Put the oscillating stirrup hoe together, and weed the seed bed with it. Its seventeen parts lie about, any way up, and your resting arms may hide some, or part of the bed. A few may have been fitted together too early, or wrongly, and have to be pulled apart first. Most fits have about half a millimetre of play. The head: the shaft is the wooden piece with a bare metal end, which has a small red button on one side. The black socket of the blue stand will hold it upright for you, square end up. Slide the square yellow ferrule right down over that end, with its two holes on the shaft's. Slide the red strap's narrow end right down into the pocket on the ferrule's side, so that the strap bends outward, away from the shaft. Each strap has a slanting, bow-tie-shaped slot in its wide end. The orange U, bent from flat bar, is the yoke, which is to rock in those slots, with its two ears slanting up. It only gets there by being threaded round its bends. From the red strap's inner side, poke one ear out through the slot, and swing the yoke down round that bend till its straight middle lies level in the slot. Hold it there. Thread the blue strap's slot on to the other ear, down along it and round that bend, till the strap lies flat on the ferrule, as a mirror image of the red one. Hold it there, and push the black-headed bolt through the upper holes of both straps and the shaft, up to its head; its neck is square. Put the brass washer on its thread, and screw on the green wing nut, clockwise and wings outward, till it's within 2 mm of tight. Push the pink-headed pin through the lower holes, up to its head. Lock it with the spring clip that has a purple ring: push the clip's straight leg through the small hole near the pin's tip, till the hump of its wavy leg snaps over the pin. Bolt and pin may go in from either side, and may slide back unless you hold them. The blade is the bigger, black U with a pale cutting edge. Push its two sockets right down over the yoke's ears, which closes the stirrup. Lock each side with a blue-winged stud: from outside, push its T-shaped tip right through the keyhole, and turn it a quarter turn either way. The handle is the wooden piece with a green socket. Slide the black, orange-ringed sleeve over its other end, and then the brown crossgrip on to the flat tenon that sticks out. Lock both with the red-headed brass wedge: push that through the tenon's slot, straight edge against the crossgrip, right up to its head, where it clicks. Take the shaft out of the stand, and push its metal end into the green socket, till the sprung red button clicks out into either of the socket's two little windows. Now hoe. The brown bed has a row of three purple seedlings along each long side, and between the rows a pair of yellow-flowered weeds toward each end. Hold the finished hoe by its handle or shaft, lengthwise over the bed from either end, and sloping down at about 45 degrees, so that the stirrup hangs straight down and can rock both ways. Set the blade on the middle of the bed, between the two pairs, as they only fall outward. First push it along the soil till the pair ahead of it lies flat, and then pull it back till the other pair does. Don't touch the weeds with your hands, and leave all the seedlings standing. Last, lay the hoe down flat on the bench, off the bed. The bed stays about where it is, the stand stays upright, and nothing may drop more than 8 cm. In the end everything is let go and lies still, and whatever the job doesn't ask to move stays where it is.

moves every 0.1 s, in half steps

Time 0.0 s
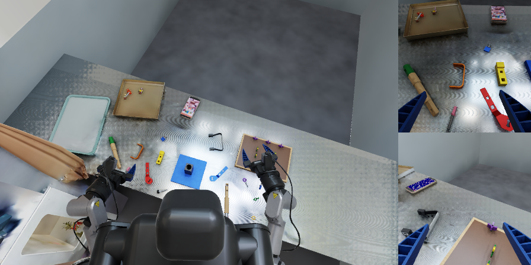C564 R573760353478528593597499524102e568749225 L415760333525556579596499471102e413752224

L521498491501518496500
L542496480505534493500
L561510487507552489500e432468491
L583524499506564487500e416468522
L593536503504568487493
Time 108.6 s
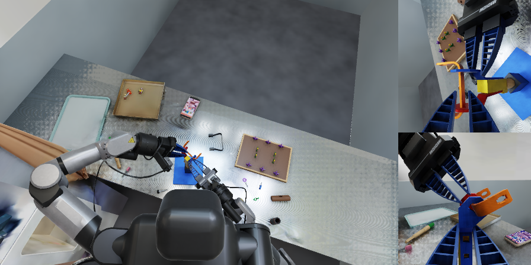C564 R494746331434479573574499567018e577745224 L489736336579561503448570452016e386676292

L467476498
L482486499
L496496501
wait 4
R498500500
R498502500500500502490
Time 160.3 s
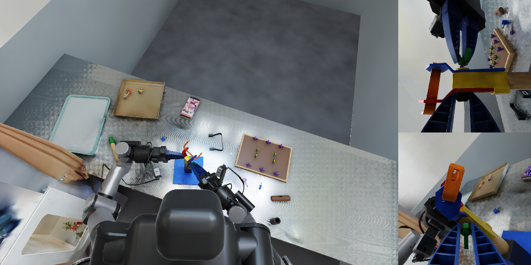C564 R496751329435502576554571545015e578743218 L488751338600499495501600499017e404741279

R495498507
R498498502
hold
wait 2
R498498502
R497498505
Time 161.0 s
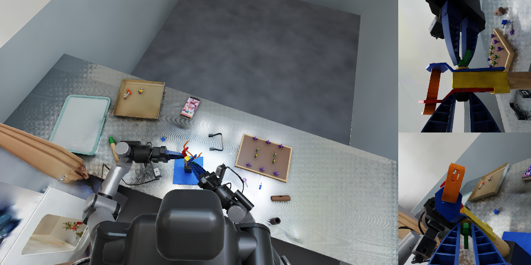C564 R495751330435502576554571545015e576743218 L488751339600499495500600499017e404741279

R496498503
hold
hold
hold
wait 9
R500500502471500536490
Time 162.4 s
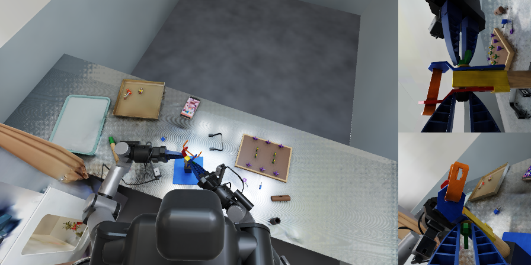C564 R495751330435502576550576541015e576744218 L488751339600500495500600499017e404741279

R502500502441498571490
R500502502436500576490
R500502502436502574490
R500502502436502576490
R500500502436502576490
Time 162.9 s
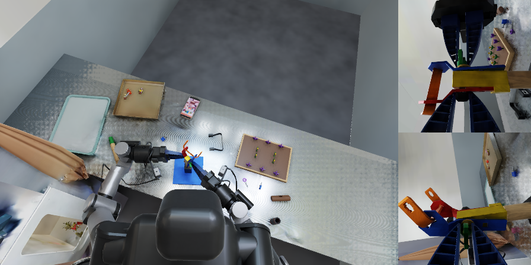C564 R495751330434500575482597484015e575744219 L488751339600499495500600499017e404741279

R500502500434502574490
R500502500436500574490
R498502500436500574490e494502499
R498502500436502574490e496502499
R498500500436502574490
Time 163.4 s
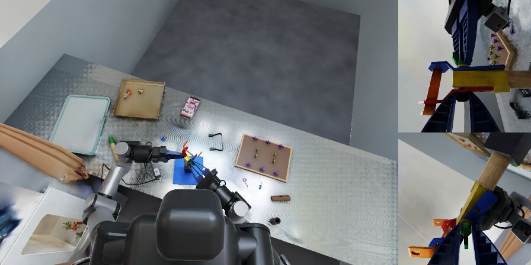C564 R495751330435501576430536439015e576744219 L488751339600499495500600499017e404741279

R498502500434502574490
R498502500436500574490
R498500500436500574490e502500502
R498500500436502574490
R498500500432502578490
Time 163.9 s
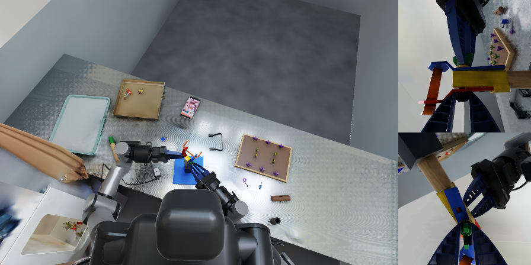C564 R494751330435501576437444446015e578743221 L488751339600499495500600499017e404741279

R498500500434502576490
R498498500436500574490
R500498500436500574490
R500498500436502574490
R498500500436502574490
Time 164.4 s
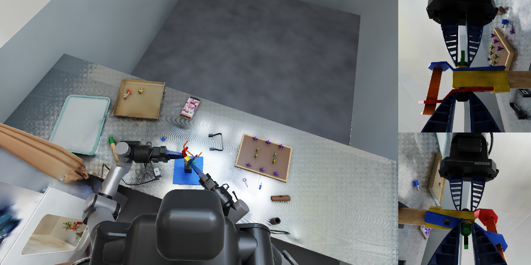C564 R494751330435501576499400500015e580742222 L488751339600499495501600499017e404741279

R498500500436500574490
R500498502436500574490
R500498502436500574490
R500500502463500539490
R500500500493500505490
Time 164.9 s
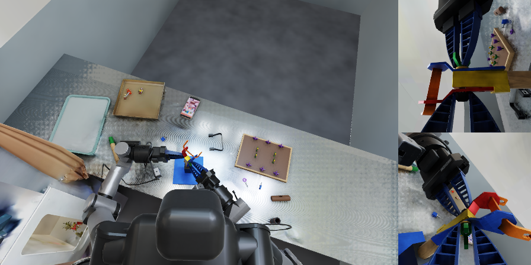C564 R494750330434502575548424544015e582742224 L488751339600499495501600499017e404741279

hold
hold
hold
R500500500500500500514
R500500500500500500510
R500500500500500500507
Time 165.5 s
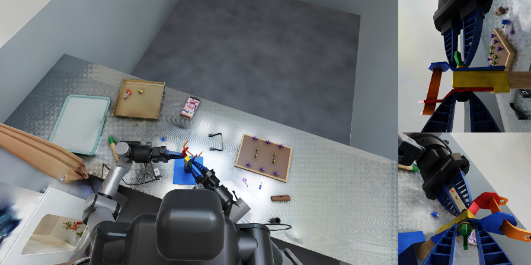C564 R494750330434502575548424544024e582742223 L488751339600499495501600499017e404741279

hold
hold
hold
R505500495
R511500488
R521502477500504502511
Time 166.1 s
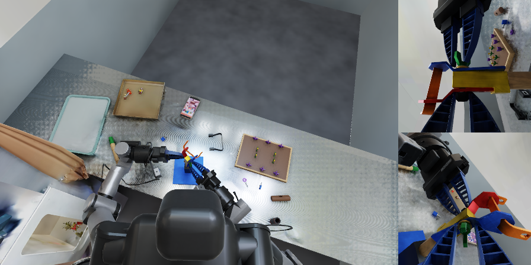C564 R496750329434501575549424544026e583741222 L488751338600499495501600499017e404741279

R526502470500506502511
R517504479528504468506
R507502493557500431500
R502502500564500422500
R500502500564500422500
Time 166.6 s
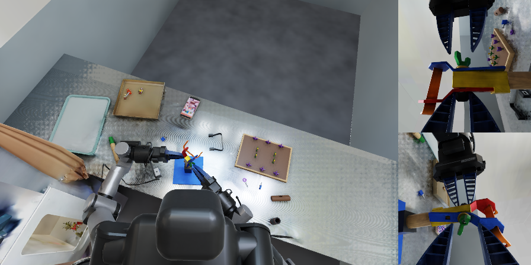C564 R498750325436501577505400505034e581739215 L488751338600499495501600499017e404741279

R500504500562500425500
R502504500562500423500
R502504500564500422500
R502502500564498422500e454512472
R504504501562500423500e439514466
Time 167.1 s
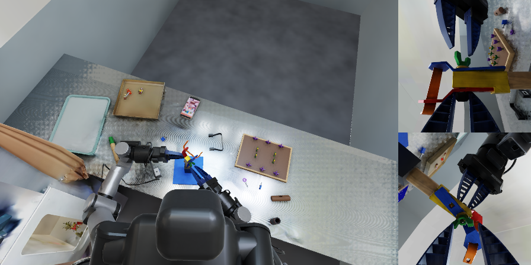C564 R497750325435500576443434452034e575741212 L488751338600499495501600499017e404741279

R504506501572500411500e431514467
R506508503571502413500
R508506503564502420500
R504504501562500423500
R504500501564500422500
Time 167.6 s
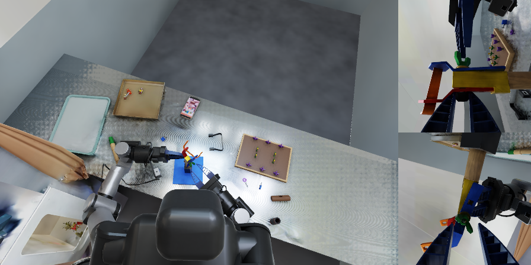C564 R498751325436502577427531439034e563743207 L488751338600499495501600499017e404741279

R504500501564500424500
R502502502564500424500
R502502502534500457500
R502502500505500491500e512498502
Re514498502
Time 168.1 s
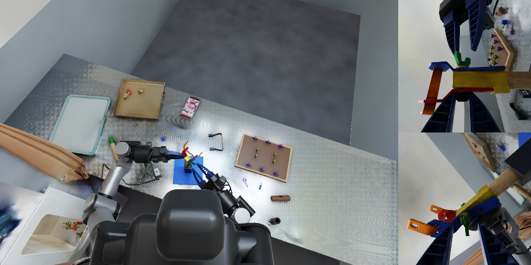C564 R499751326437502577450575457034e560744207 L488751338600499495501600499017e404741279

hold
hold
hold
R490500514505500495495
R480500527511500488495
R479500525507498493494e521514535
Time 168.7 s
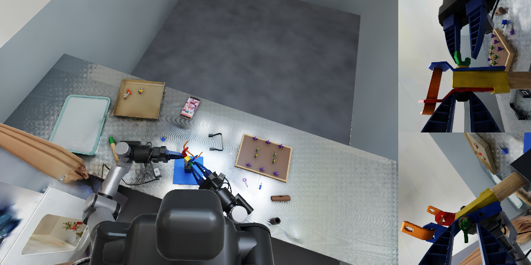C564 R496751329437501577453579461029e561745210 L488751338600499495501600499017e404741279

R484498516e526508531
R491502507498498500472
R494500501500500500474
R498500500500500500487
R500502500498500500487
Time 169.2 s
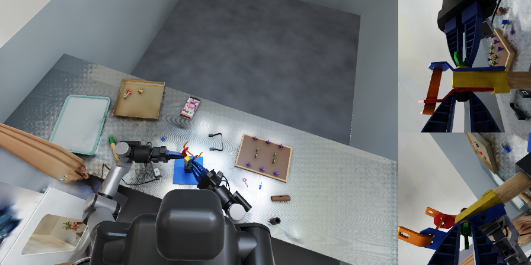C564 R495751330436501577454579460015e564746213 L488751338600499495501600499017e404741279

R500502500500500500487
hold
hold
hold
hold
R500502500466500531490
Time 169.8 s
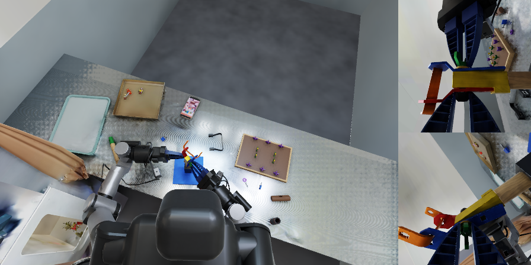C564 R495751330436502577450576457015e563747213 L488751339600499495501600499017e404741279

R500502500432502564490
R500500500422502579490
R500500500418502592490
R500502500417502598490
R500502500422502594490e502500502
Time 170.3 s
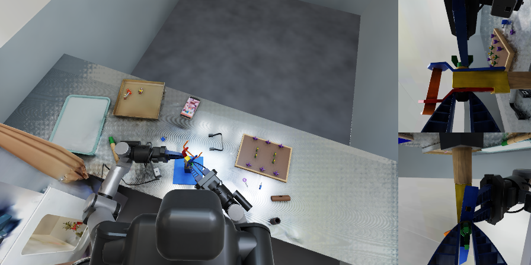C564 R494751330434504575425487435015e561747213 L488751339600499495501600499017e404741279

R500502500431502582490e517498506
R498500498436500578490
R498500500436500578490
R498500500434502580490
R500500500434502580490
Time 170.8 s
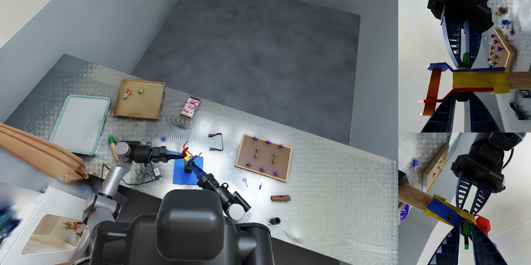C564 R494751330433500574469409472015e563747213 L488751338600499495501600499017e404741279

R500500498434502580490e525494507
R500500500434500580490e536494511
R498500498436500578490
R498498500434500578490
R498498500434500580490
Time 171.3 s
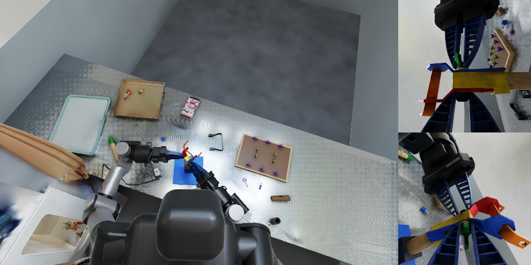C564 R494750330435496576544417533015e571745216 L488751338600499495501600499017e404741279

R498500500436500578490e530494516
R500500500436500578490e529492518
R500498500466500543490
R500500500493500507490
R500500500
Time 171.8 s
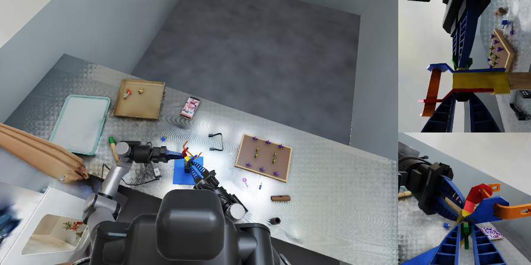C564 R494750331437496578571457555015e576744219 L488751338600499495501600499017e404741279

hold
hold
hold
R500500500500500502514 L500500500500500500514
R500500500500500502508 L500500500500500500508
R502500500500500500505e504498501 L500500500500500500505
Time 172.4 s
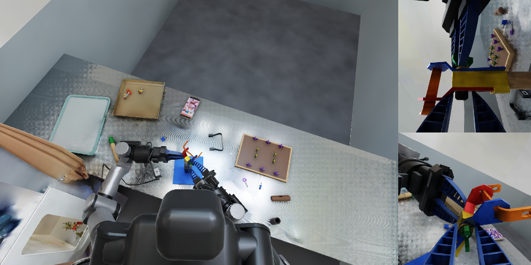C564 R494750330437495578572457555023e575744219 L488751338600499495500600499026e404741279

Re509498505
hold
hold
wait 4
R503500495 L494500499
R505500493 L490500499
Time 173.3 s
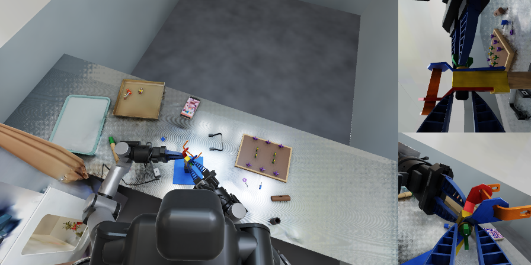C564 R494750330437496578571457555023e576743218 L488751338600500495500600499025e404741279

R516502482 L476500501
R522502473 L464502501
R526506472 L460502504
R526504472 L464502503
R518504483 L478502503
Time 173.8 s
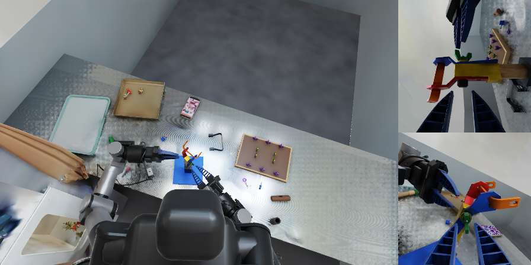C564 R499750324437495577571457555023e573740209 L480751339600500495500600499025e401739279

R508504497 L492500501
hold
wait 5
L478504499515502508500
L456510500532504514500
L446514501551508521500
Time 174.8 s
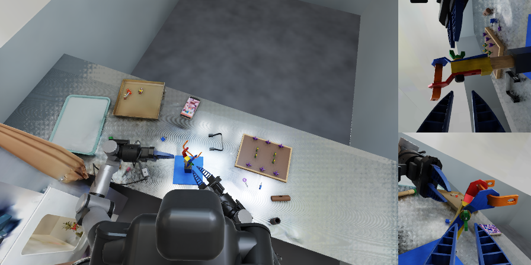C564 R500751324437496578571457555023e573740208 L473753338599508493494598517025e398737280

L447516499560510524500
L449514499562514524500
L451518499562518526500
L453516498562522524500
L453516498562524524500
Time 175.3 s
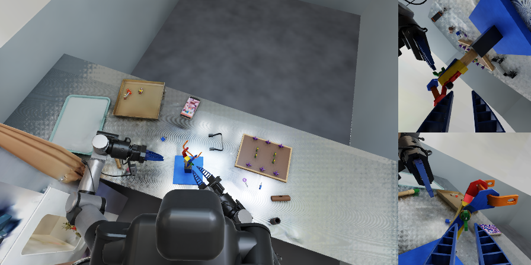C564 R500751324437496578571457555023e573740208 L460758338593535490482569570025e392730281

L455516498560526522500
L457516498560528522500
L458516500558532522500
L457518498556534523500
L457518498555536521500
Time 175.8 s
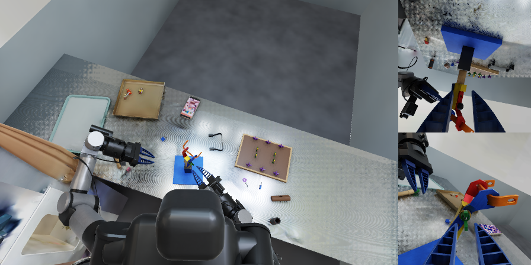C564 R500751324437496578571457555023e573740208 L449762337581558490499518598025e387724281

L457518498553538521500
L457520496551540521505e475470493
L457518496549544521505e475468491
L457522496546546524505
L459520498545546522500
